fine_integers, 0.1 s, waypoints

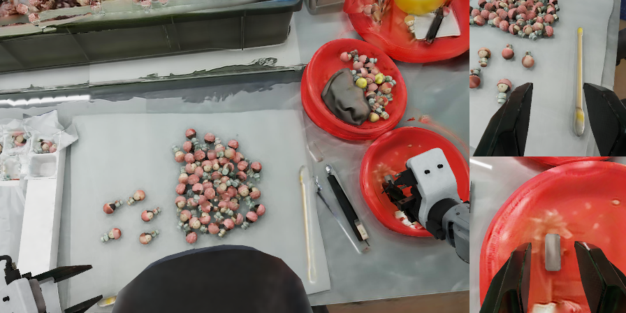R 206 -295 29, 64 13 -76, 21 -98 1, 33. L 129 201 73, 22 -87 -43, -97 -24 1, 40. Camera 98 -4 675, 29 -5 -95, -17 -99 0
20573,-29506,2925,-28703,-3010,-10641,3263,12913,20092,7344,17495,-13588,10935,3960

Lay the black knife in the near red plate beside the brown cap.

19687,-25558,5272,-28577,-2746,-10673,4252,12932,20085,7338,17515,-13641,10881,4032
